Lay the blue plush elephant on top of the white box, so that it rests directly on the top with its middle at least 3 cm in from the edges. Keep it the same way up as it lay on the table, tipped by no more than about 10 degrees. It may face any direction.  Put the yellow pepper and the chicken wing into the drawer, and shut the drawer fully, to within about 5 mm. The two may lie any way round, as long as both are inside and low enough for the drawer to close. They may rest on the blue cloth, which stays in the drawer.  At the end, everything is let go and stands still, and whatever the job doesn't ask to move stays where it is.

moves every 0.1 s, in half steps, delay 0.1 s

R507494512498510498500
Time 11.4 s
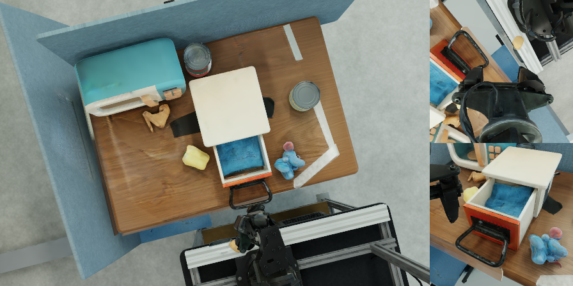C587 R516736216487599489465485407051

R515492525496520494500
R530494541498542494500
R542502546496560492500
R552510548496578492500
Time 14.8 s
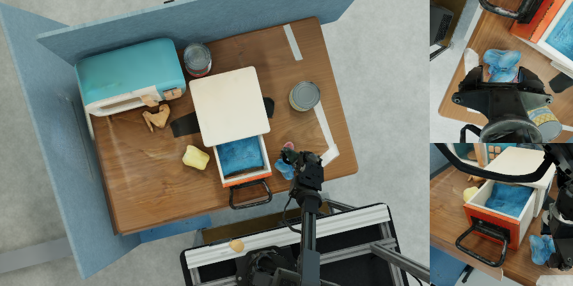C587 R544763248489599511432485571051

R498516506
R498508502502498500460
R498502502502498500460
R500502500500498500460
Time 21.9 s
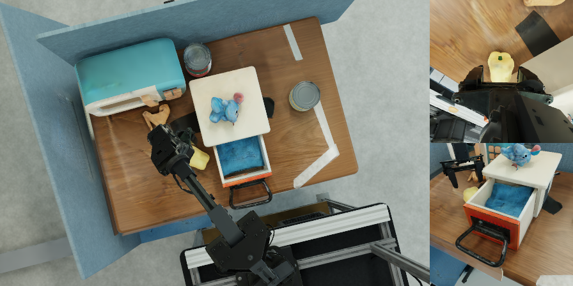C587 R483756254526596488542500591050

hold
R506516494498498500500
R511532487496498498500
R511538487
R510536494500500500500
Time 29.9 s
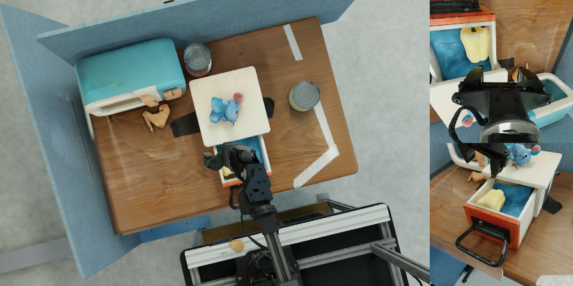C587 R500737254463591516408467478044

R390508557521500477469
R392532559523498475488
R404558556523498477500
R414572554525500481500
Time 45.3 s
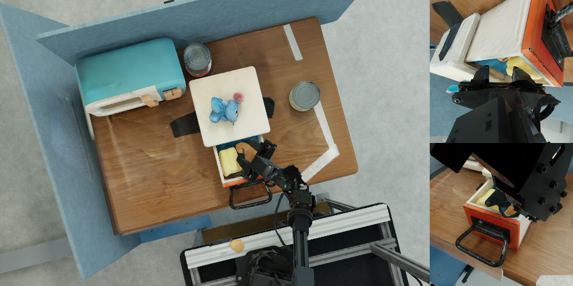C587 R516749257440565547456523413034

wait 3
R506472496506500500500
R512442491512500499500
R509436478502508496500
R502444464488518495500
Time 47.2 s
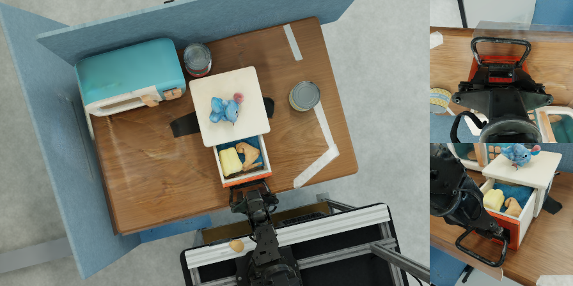C587 R519753232490594533404499473034

R502508506500508498500
R502504502
hold
hold
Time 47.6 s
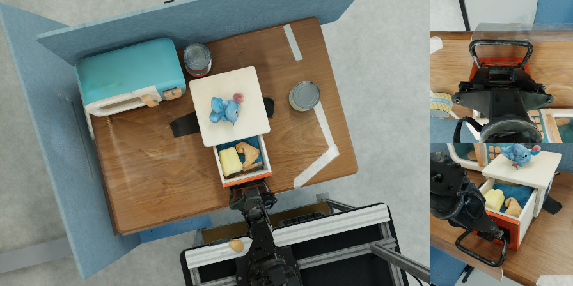C587 R520754233491594533403499476034

hold
R499496518
R497494534502504500500
R496496542502502500500
R492496544502498498500
R490498550
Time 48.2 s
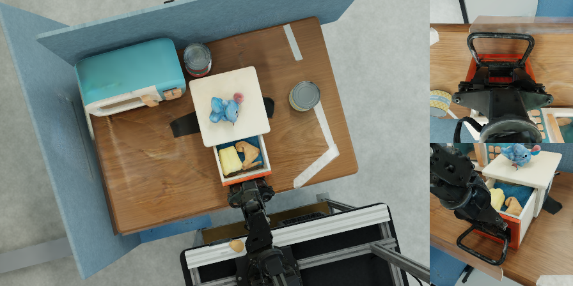C587 R518754238492594532403500476034

R488498557
R487498559502502502500
R487498559
R488498557
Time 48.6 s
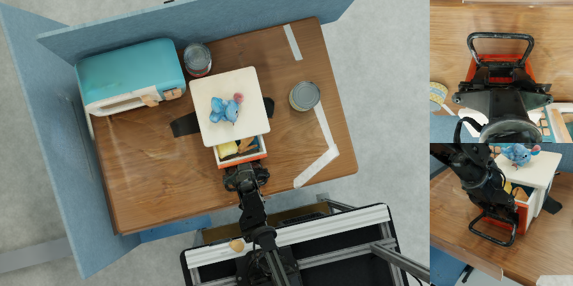C587 R515754248492594532403500476034

R490500554500502500500
R492500548
R492500544
R495498532
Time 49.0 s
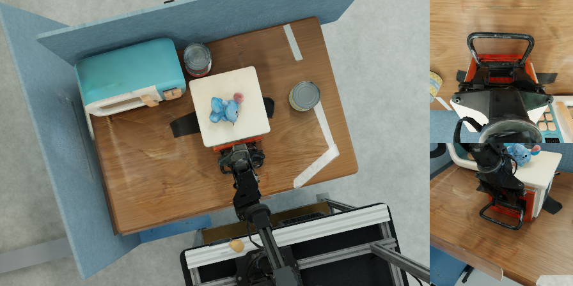C587 R513754257492594533403500476034

R497498526
R499498520
R499498516
R500498510
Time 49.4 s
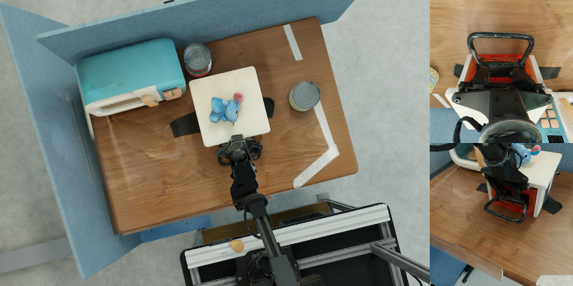C587 R512754260492594532403500476034

R502498508
R502498508
R502498508
R502498508
R500500506
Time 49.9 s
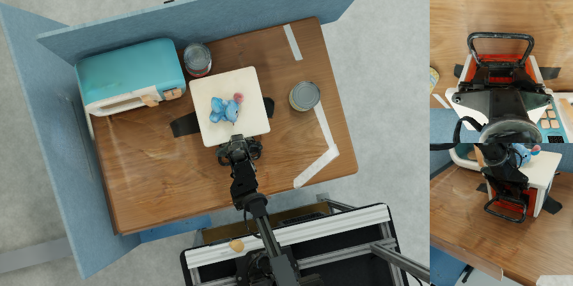C587 R512754260492594532403500476034

R500498506
R500498506
R502500506
R500498506
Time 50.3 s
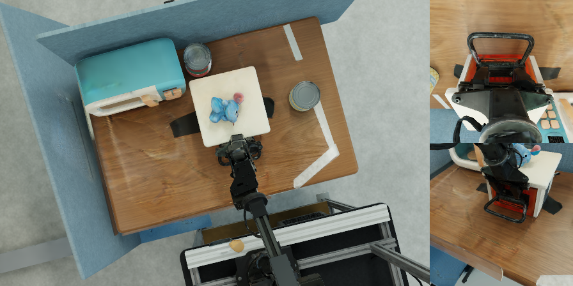C587 R512754260492595532403500476034

R502500504
R502500504
R500498506
R500498506
R502500504
R502498506
R501486488502498500500
R503476468504498502500
R506462448500498500517
R509452432496498500517
R507444426488500499510
R503438426484502497500
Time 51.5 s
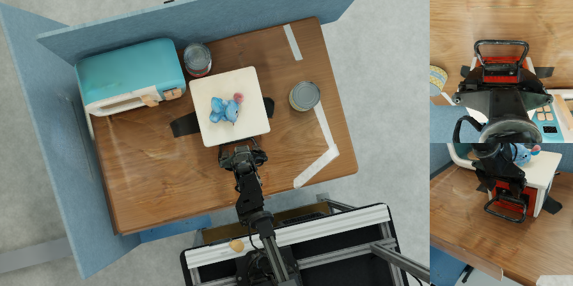C587 R515746251493595529402500478050

R497446438486500499500
R498460446486498497500
R498474462490498498500
R497482476494498500500
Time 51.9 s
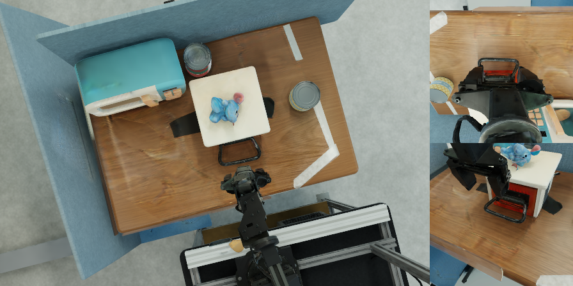C587 R515739241496598519403500477050

R497490484
R498496490
R498498492
R500498492
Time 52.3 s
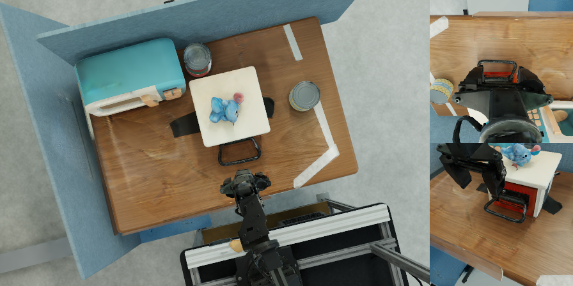C587 R515738240496598518403500476050

R500498492
R500498492
R500498494
R500500494
hold
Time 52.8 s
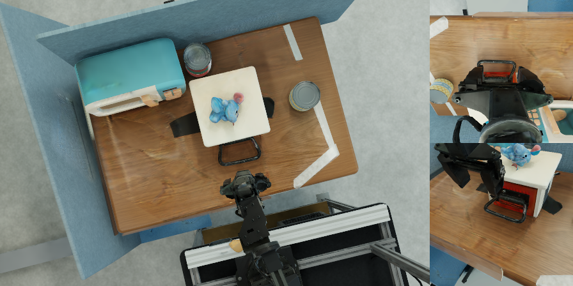C587 R515737239495598518403500476050

hold
hold
hold
hold
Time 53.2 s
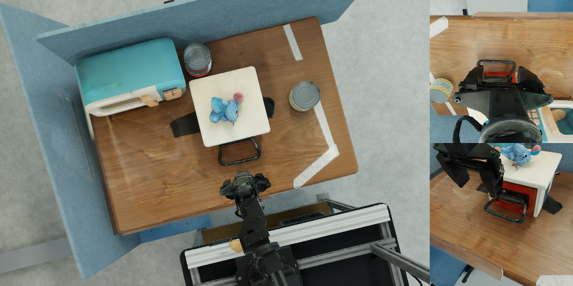C587 R515737239495598518403500476050

hold
hold
hold
hold
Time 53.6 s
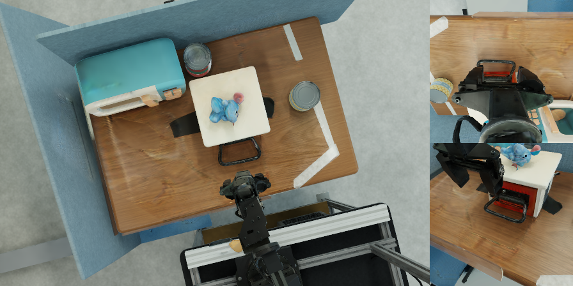C587 R515737239495598518403500476050

hold
hold
hold
hold
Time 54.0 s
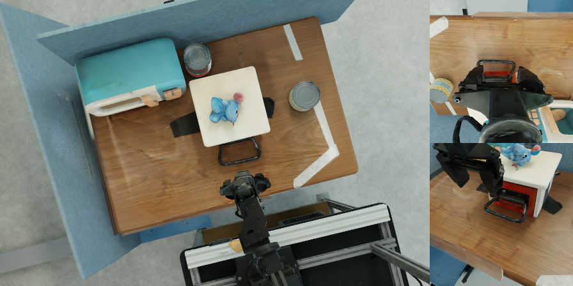C587 R515737239495598518403500476050

done
